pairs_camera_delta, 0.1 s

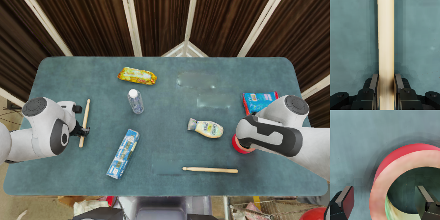R 372 103 833, -2 36 93, -24 90 -36, 61. L -380 112 838, 0 37 93, 100 0 0, 15. Camera 847, 1 -37 -93

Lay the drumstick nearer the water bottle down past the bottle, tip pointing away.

R: position x=+2 y=-3 z=+9 rotation rx=-0.5 ry=+0.8 rz=+0.1 grip=-41 | L: position x=+0 y=+0 z=+0 rotation rx=-0.1 ry=+0.0 rz=+0.0 grip=+23
